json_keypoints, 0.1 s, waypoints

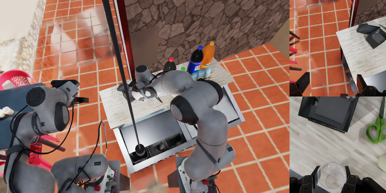R 524 -14 96, 2 -3 -100, 81 -58 3, 50. L 345 361 391, 45 1 -89, -2 -100 -2, 88. Camera -99 -12 1135, 52 -1 -85, -5 -100 -2
{"right": {"points": [521.1, -11.1, 215.5, 495.2, 6.2, 94.5, 552.4, -34.5, 96.8]}, "left": {"points": [290.8, 360.4, 497.9, 344.2, 307.3, 389.8, 346.6, 415.6, 392.1]}}

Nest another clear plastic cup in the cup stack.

{"right": {"points": [521.6, -101.2, 215.1, 492.8, -82.2, 95.1, 550.1, -121.4, 95.2]}, "left": {"points": [290.8, 360.3, 497.9, 344.1, 307.2, 389.8, 346.6, 415.6, 392.2]}}
